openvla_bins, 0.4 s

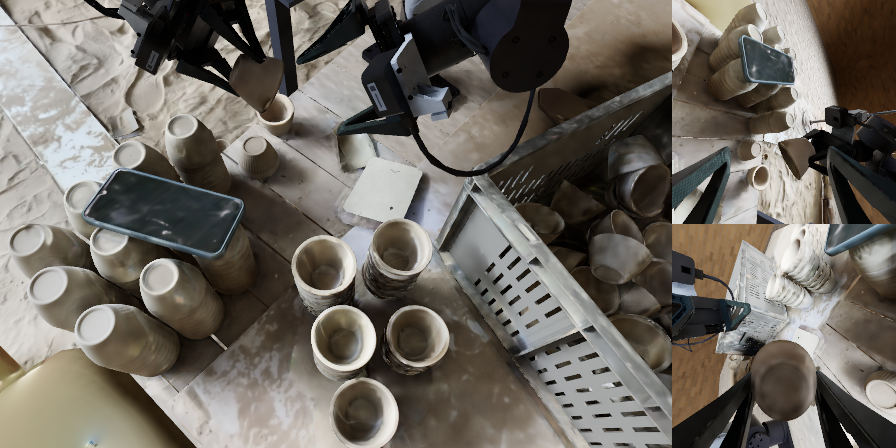R -113 -189 515, 70 70 11, -59 49 64, 54. L -6 -136 437, -88 34 33, -47 -70 -54, 83. Camera 574, 0 -45 -89

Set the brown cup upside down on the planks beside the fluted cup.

136 149 142 120 69 137 129 146 158 118 101 180 128 219
